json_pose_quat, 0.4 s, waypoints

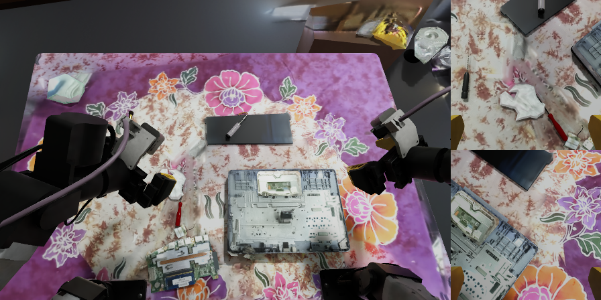R 264 -292 189, 41 37 -83, 58 -81 -7, 94. L 266 163 190, 40 -39 -83, -64 -77 6, 94. Camera 112 15 672, 35 -2 -94, -5 -100 0
{"right": {"position": [0.264, -0.292, 0.189], "rotation": [0.121, -0.914, -0.284, -0.264], "gripper": 0.094}, "left": {"position": [0.266, 0.163, 0.190], "rotation": [0.125, 0.902, -0.319, 0.264], "gripper": 0.094}}

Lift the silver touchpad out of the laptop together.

{"right": {"position": [0.256, -0.233, 0.121], "rotation": [0.214, -0.786, -0.507, -0.281]}, "left": {"position": [0.259, 0.022, 0.116], "rotation": [0.218, 0.772, -0.535, 0.264]}}
